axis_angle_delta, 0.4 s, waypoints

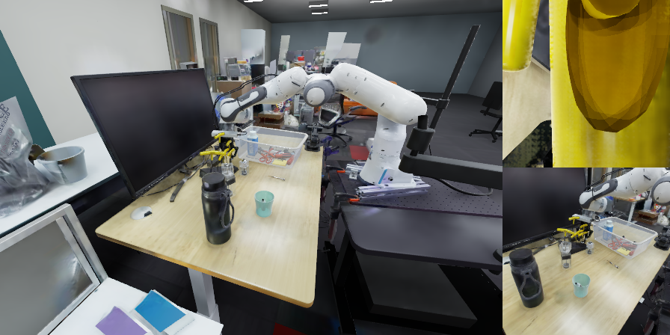R 756 -83 17, -1 31 -95, 100 3 0, 44. Camera 452 903 531, 14 -87 -47, -99 -16 0

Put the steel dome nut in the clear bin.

position: -0.2 -0.1 -0.9; rotation: -0.74 0.66 0.15 0.4; gripper: 4.4
